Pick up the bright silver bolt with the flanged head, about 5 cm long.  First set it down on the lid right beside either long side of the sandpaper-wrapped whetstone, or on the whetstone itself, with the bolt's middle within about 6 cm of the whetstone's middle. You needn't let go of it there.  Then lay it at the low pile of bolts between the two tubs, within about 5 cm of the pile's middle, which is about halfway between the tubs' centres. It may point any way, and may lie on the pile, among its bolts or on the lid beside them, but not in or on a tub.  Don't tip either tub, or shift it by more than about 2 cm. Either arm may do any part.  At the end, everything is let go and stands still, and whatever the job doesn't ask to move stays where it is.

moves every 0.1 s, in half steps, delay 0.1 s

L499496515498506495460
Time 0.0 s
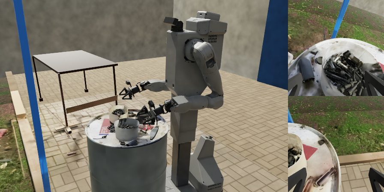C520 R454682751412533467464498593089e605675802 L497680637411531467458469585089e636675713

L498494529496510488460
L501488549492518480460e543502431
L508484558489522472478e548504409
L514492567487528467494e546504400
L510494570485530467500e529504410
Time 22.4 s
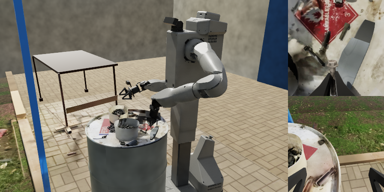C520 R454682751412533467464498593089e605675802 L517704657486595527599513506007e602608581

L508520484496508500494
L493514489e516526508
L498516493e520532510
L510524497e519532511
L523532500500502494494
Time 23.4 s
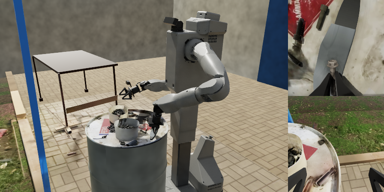C520 R454682751412533467464498593089e605675802 L521712653490596526600510500007e606613583

L501508503
L508506503
L506504502
L504504501
L504504501
L504504501
L504504501
L505504504
L504504501
L504504501
L504504501
L504504501
L504504501
L504500501
L504498501
L500470504
L498442506
L480406514501508498494
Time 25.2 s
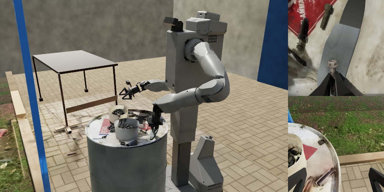C520 R454682751412533467464498593089e605675802 L521711654491596526600510500007e606614583

L455384511499512497494
L429380519501516498494
L425388530501520496494
L415402539502524494494e409518511
L408410541502524494494e393522518
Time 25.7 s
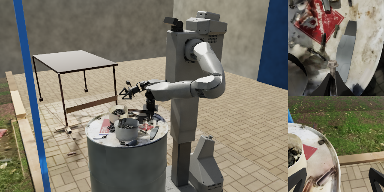C520 R454682751412533467464498593089e605675802 L513687658503596526599501487007e597611582

L410436537502522494494
L426456532501520492494
L425458525502518494494
L447468517501512498494
L445478516501512498494
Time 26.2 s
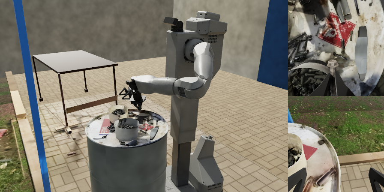C520 R454682751412533467464498593089e605675802 L495675666515595526595493470007e573614588

L437482515500516494494
L419486517500516494494
L439482522503512499494e430478523
L444492518503512497494e434474523
L434500505500514496494
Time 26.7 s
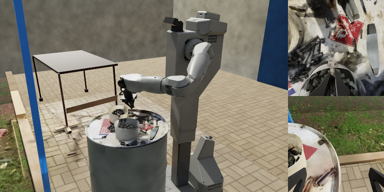C520 R454682751412533467464498593089e605675802 L483674670525594525590487458007e557614595

L413506500497514497494
L445502516501512498494
L455514518501510496494e447480529
L451530505501510496494e443480534
L428534493499510497494
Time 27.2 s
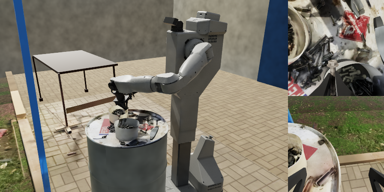C520 R454682751412533467464498593089e605675802 L470679671534592522584482449007e543613603

L445510505500508500494
L462524511
L467542507
L461558496
L475542497
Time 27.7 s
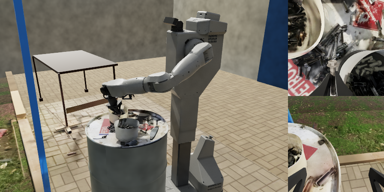C520 R454682751412533467464498593089e605675802 L458688671535592520582481445007e533615612

L486540503
L485538505
L483538505
L487530501
L491524501
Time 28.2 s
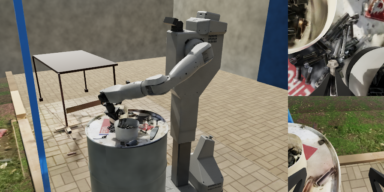C520 R454682751412533467464498593089e605675802 L455700671535591520582481446007e531620617

L493520502
L491510501
L493508502
L494506500
L494508500
